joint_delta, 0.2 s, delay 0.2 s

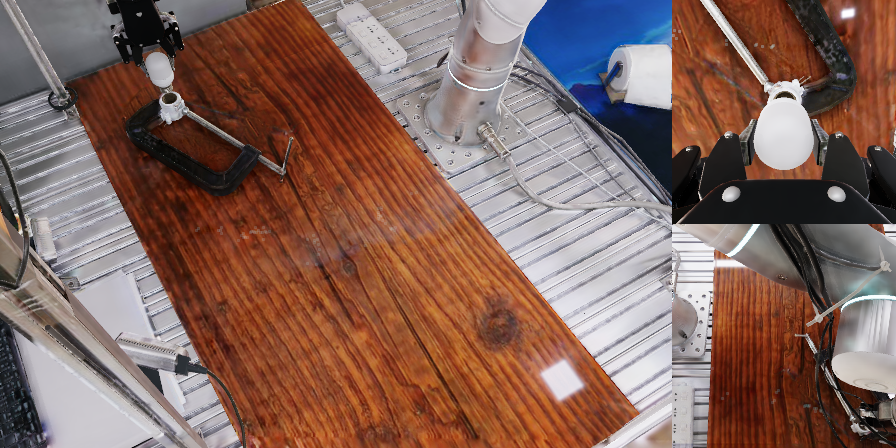R joints -31 -29 15 98 -9 35 -95, 561 -300 155, 0 0 -100, 99 -13 0, 46. Camera 644 588 1015, -24 -42 -88, -89 46 2

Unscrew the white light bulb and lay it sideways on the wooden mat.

R498507503491502488493485
